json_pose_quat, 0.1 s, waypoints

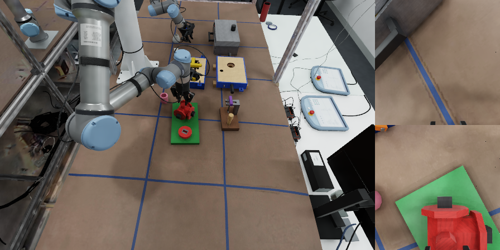R 355 -381 130, 1 0 -100, 92 -39 1, 42. L 361 375 52, 41 28 -87, -49 -73 -47, 32. Camera 421 -1147 986, -3 58 -82, 100 6 1
{"right": {"position": [0.355, -0.381, 0.130], "rotation": [0.001, 0.835, 0.550, 0.004], "gripper": 0.042}, "left": {"position": [0.361, 0.375, 0.052], "rotation": [0.203, -0.917, 0.304, -0.158], "gripper": 0.032}}

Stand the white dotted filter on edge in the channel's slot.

{"right": {"position": [0.355, -0.380, 0.130], "rotation": [0.001, 0.835, 0.549, 0.004]}, "left": {"position": [0.325, 0.361, 0.048], "rotation": [0.199, -0.931, 0.218, -0.214]}}
